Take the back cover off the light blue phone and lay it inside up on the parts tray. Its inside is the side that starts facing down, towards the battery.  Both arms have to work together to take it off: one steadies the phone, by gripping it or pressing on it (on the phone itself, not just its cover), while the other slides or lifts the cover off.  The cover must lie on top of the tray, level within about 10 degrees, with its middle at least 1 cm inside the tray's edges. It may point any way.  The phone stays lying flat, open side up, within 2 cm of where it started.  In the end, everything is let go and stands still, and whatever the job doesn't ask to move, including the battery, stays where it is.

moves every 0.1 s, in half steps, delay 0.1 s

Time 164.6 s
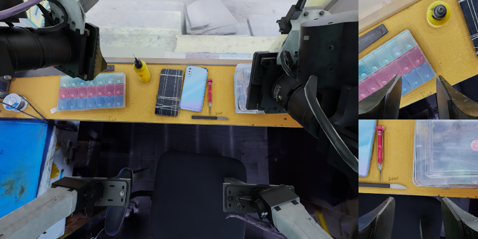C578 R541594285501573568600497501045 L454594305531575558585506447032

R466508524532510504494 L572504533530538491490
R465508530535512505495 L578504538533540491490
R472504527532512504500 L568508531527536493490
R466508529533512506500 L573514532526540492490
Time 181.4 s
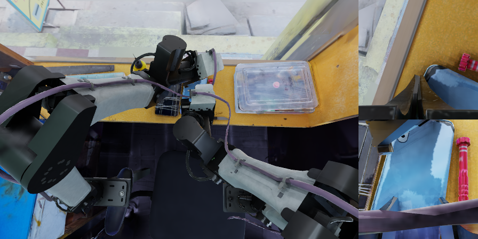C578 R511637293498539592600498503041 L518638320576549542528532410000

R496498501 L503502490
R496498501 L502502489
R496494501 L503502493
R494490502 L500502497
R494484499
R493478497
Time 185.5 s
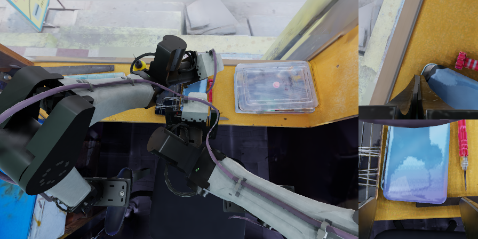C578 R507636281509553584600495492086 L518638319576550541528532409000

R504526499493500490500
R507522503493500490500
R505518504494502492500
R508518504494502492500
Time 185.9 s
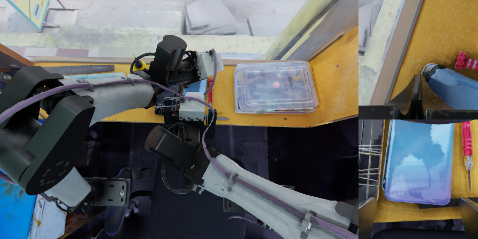C578 R507637282510554584600494493086 L518638319576550541528532409000

R516520501494502492500
R520520501494502492500
R523520498494502492500
R524520496494502492500
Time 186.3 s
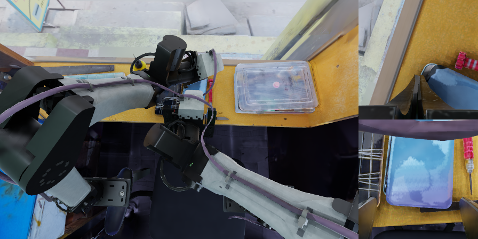C578 R507637283511554584599494491086 L518638319576550541528532409000

R524520496494502492500
R523520494494502492500
R522520497494502492500
R520520498494502492500
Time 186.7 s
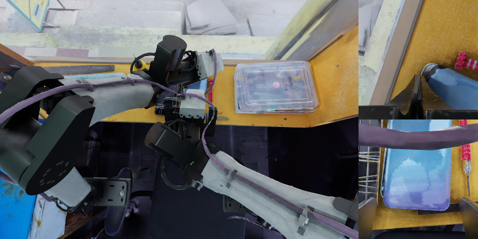C578 R507637283512554584599494490086 L518638319576550541528532409000

R520520498494502492500
R519520496494502492500
R517520496494500492500
R515520494494500492500
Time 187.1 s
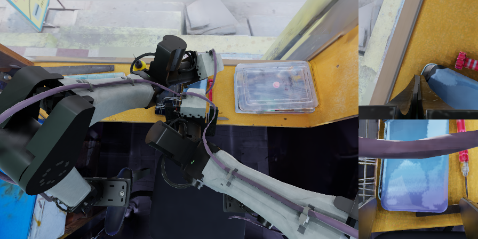C578 R508637284513554584599494489086 L518638319576550541528532409000

R515520494494500492500
R515520494494500492500
R513518494495500493500
R510514493497500495500
R508510494
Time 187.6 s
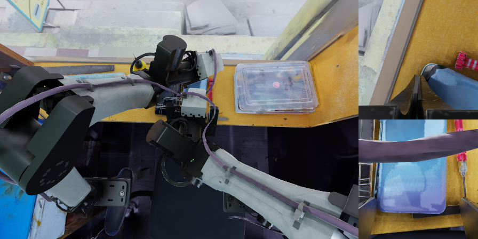C578 R509638284514554583599492489086 L518638319576550541528532409000

R508508494
R507506495
R507506495
R507506495 L500500497
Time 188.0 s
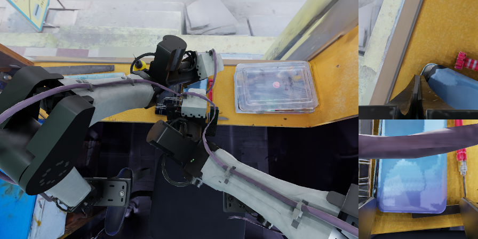C578 R509638284514554583599492489086 L518638319576550541528531409000

R507506495 L498500494
R507506495 L498500487
R507506495 L497500482497502500500
R505504497 L497500482
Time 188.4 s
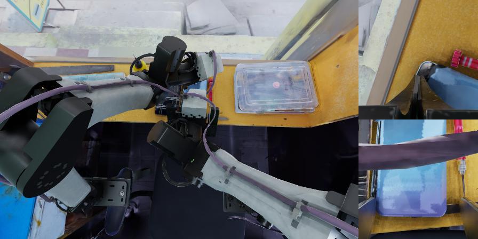C578 R510639283514554583599491489086 L518638317576551540527531409000

L497500485497502500500
L496500488
L498500490
L498500487
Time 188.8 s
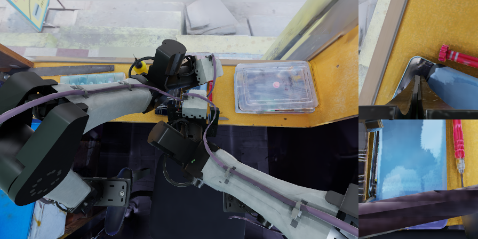C578 R510639283514555583599491489086 L517638315576552538526530408000

L499500491500502500500
L499500496
hold
L498500501
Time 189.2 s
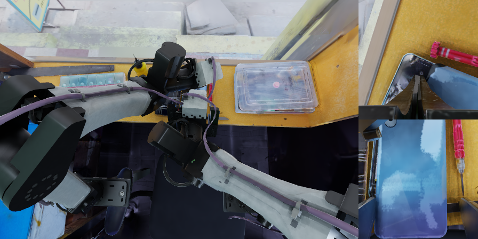C578 R510639283514555583599491489086 L517638313577552538525529408000

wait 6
R500500503 L499500506
R501500504 L501500509
R500500507499502498500 L502500513
R499502513 L503500518503500498500
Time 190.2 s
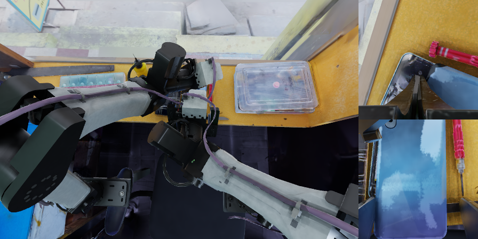C578 R510639283514555583599491489086 L517638313577552538525529408000

R499500516500506500500 L503500522
R499500520500506500500 L505500528
R500500517500506500495 L505500531503498498500
R499500516500504500495 L506500533505496497500
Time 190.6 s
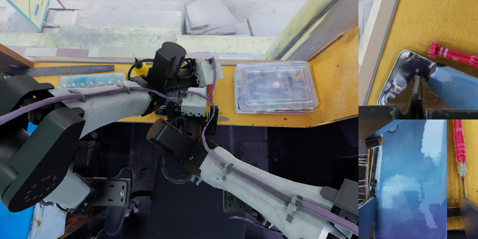C578 R510639285516555582599490487085 L517638313577553537525529407000

R500502510501502504495 L505500531505496497500
R500502507500500507500 L503498532505496497500
R502504506501500512500 L503498532505496497500
R503506505502498513500 L502500530505496497500
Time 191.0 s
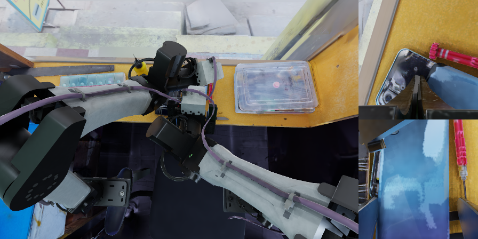C578 R509639286516555582599491487081 L517638313577553537525529407000

R504506502501496516500 L503500529505496497500
R503506500501496516500 L503500529505496497500
R499504498499496513500 L503500525505498497500
R498502497499496508500 L502500523505498497500
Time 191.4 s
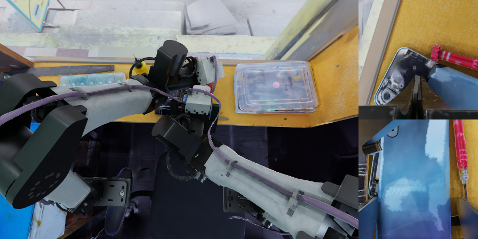C578 R510640287512554583599498487081 L518638313577553537525529407000

R499502496496496505500 L502500523505498497500
R499502496498496504500 L502498523505498497500
R499502496498496504500 L502500523505498497500
R498502494498496504500 L502500523505498497500
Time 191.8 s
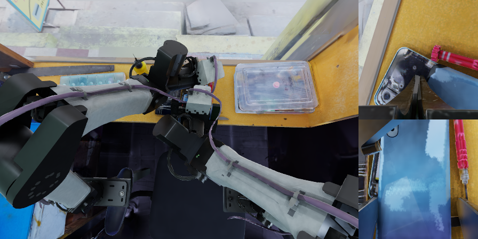C578 R510640287512554583599498487081 L518638313577553537525529407000

R498502494498496504500 L502500523505498497500
R498502494 L502500523505498497500
R498500497 L501500522505498497500
R498500497 L502500523505498497500
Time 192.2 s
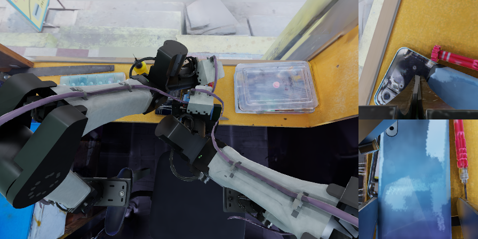C578 R510640286511554583599500488081 L518638313577553537525529407000

R496500498 L501500522505498497500
R496500498 L501500522
L501500522
L501500522
L501500522
L501500522
L501500522
R496498501 L501500522
R494498499 L501500522
R496498501501500502494 L501500522
R496498501501500502494 L501500522
